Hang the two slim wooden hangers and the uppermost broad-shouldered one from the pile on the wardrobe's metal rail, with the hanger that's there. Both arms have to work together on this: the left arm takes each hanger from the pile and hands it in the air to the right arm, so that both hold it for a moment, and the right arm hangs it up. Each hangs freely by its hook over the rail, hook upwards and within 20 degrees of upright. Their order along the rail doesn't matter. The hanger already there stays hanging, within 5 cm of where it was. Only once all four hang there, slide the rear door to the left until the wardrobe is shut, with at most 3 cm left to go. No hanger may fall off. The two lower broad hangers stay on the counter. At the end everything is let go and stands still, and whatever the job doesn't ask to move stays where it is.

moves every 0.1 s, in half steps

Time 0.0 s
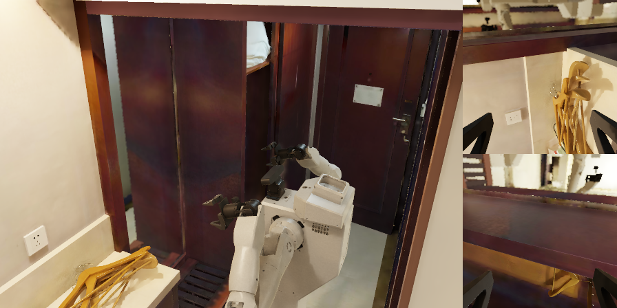C524 R542720747417536542466407512090e642768789 L474721604416536540532593482089e503771501 E496518

E284501
E285501
E318501
E391501
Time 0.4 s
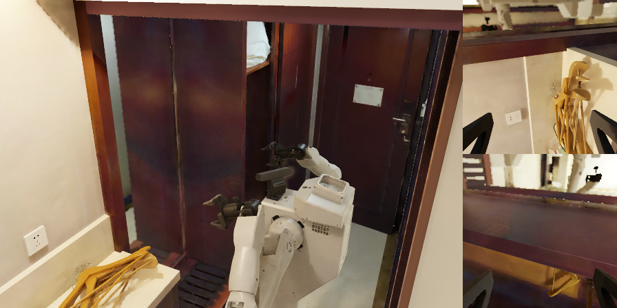C524 R542720747416536542466407512090e642768789 L474721604416536540532593482089e502771501 E464518

E462501
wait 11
B503504500
B506508499
B509512498
B511515497
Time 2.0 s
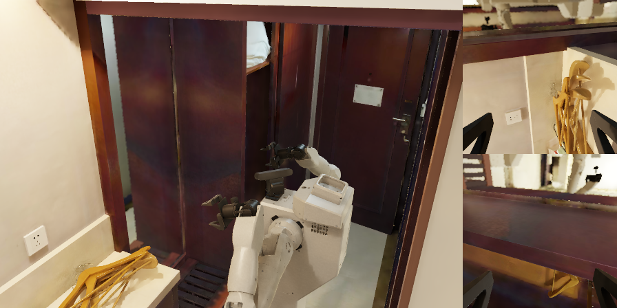C524 R540720746416536542466407512090e641768788 L472721603416536540532593482089e501771500 E457518

B512516497
B512516497
B512516497
B512517497
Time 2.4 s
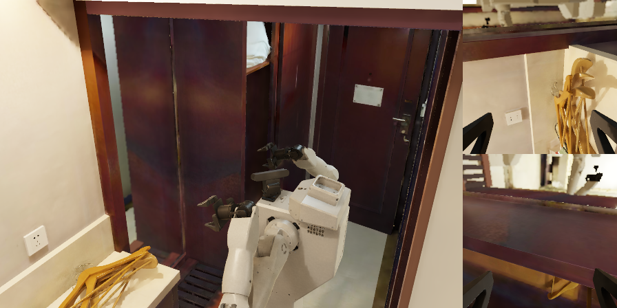C524 R537720744417536542466407512090e637768785 L467721601416536540531593482089e496771498 E457518

B512517497
B512517497
B512517497
B512516497
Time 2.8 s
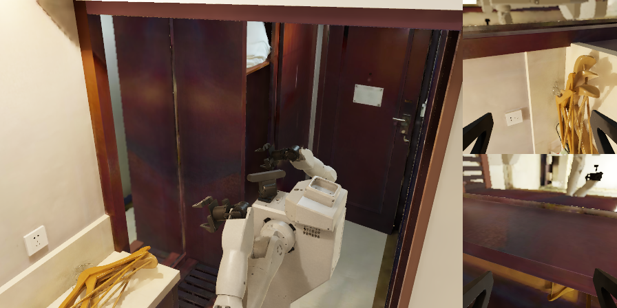C524 R533720741417536543466407512090e633768782 L463721600416536541531593482089e490771496 E457518

B513516497
B513516497
B513516497
B512517497
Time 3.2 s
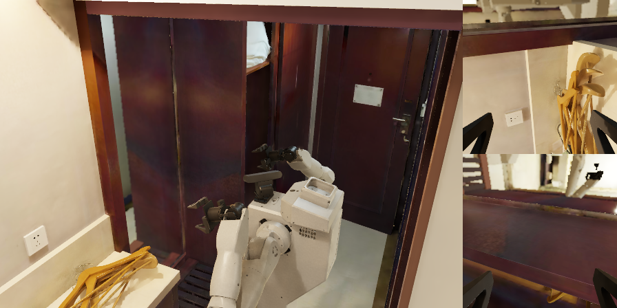C524 R529720739417536543466407512090e630768780 L458721598416536541531593481089e485771494 E457518

B512517496
B509513498
B506509499
B504505499
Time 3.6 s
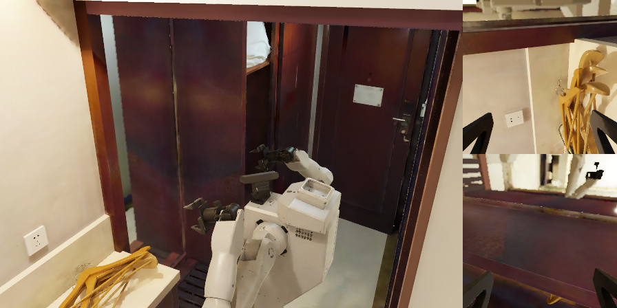C524 R526720738417536544466407513090e627768777 L454721597417536542531593481089e481771493 E457518

hold
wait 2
L497500501e500500500
L493500502499502497500e496496501
L485498505496504492500e492490504
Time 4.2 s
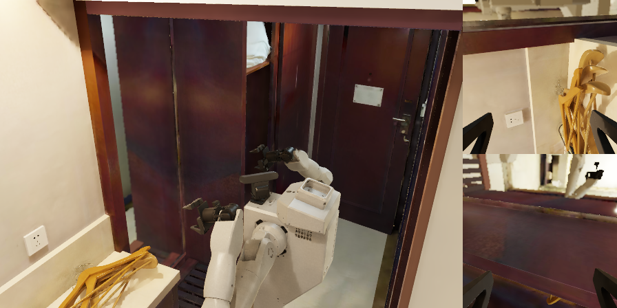C524 R525720738417536544466407513090e627768777 L453722597417538542532593481089e480770493 E457518

L476496508496504488500e486480504
L466492511495506485500e483472507
L459496513491508482500e480468508
L452496515491508478500e477464511
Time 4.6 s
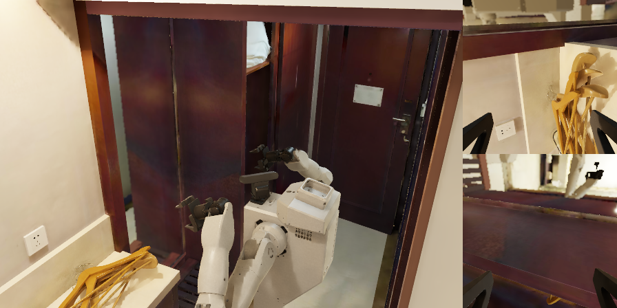C524 R525720738417536544466407513090e627768777 L446722599424549543542587475089e477766494 E457518

L445496517489508477500e475456512
L438498519490508475500e474452514
L429504520488506473500e473450516
L421514521485504469500e473446518
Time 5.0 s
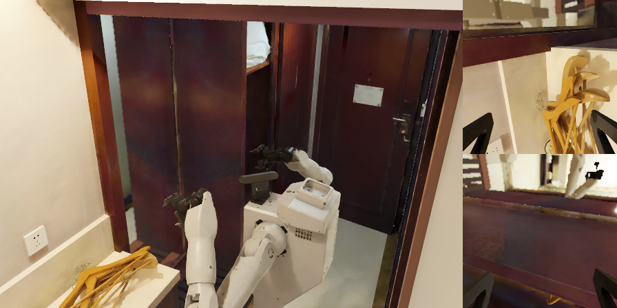C524 R525720738417536544466407513090e627768777 L433723602437565542556576466089e472757497 E457518

L417516520485504469500e472442520
L412522516485502469500e473440522
L405538511482500466500e475442523
L406534503483498469500e479438524
